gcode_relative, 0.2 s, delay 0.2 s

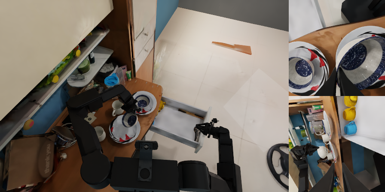R 388 -339 99, 41 85 -32, -26 -23 -94, 13. L 437 106 156, -12 -31 -94, -79 60 -9, 5. Camera -141 -5 1199, 57 4 -82, 7 -100 0

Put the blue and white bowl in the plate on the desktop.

T1 G91 G1 X-11.0 Y-17.9 Z-12.3 A-2.1 B0.2 C-2.5 S0.7
T2 G91 G1 X-5.5 Y6.8 Z-9.4 A5.0 B1.8 C1.7 S0.0
